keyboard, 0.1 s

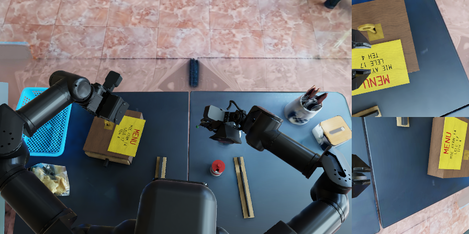R 129 1071 442, -59 76 28, 21 -19 96, 9. L -241 1033 455, 16 98 13, 89 -8 -44, 31. Camera 1257, 1 92 40, 100 -1 0

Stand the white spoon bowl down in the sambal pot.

R> d4 f3 s15 i2 q2 j2 x9 L> d10 s2 i1 e2 l1
